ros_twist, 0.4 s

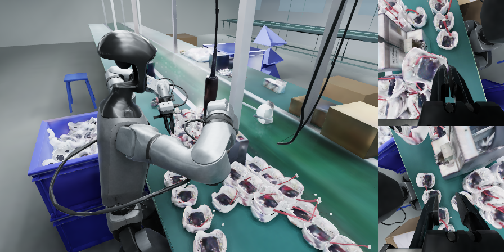R 218 -92 168, 4 49 -87, 92 -36 -16, 31. L 163 111 148, -3 -60 -80, -97 20 -12, 4. Camera -50 -572 583, 34 80 -50, 92 -39 0

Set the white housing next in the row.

right_twist: {linear: {x: 0.003, y: -0.001, z: 0.001}, angular: {x: 0.00, y: 0.00, z: 0.00}}
right_gripper: {position: 0.032}
left_twist: {linear: {x: -0.007, y: -0.051, z: -0.008}, angular: {x: -0.07, y: -0.03, z: -0.10}}
left_gripper: {position: 0.000}
